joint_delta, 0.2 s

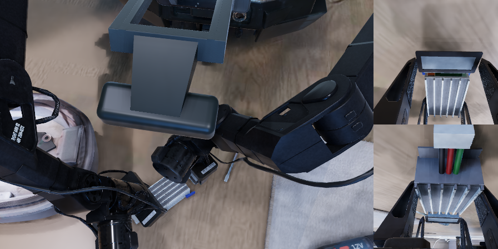R joints 32 120 -106 19 -10 57, 283 -70 25, -30 28 -91, -69 -73 0, 57. L joints -48 130 -82 -20 44 -158, 199 6 44, -1 0 -100, 69 73 0, 63. Camera 518 42 758, -51 -8 -86, -16 99 0

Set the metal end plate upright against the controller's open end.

R500500500500500500459 L497498500498501499489
